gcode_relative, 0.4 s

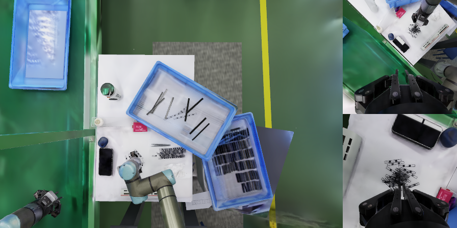R 484 120 51, 0 0 -100, 94 35 0, 7. L 369 440 349, 0 1 -100, -72 -70 0, 23. Camera 707 -73 1323, 4 0 -100, 0 -100 0

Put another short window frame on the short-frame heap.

T1 G91 G1 X0.1 Y-0.2 Z-1.9 A0.0 B0.0 C0.0 S6.4
T2 G91 G1 X0.0 Y0.0 Z0.0 A0.0 B0.0 C0.0 S22.7
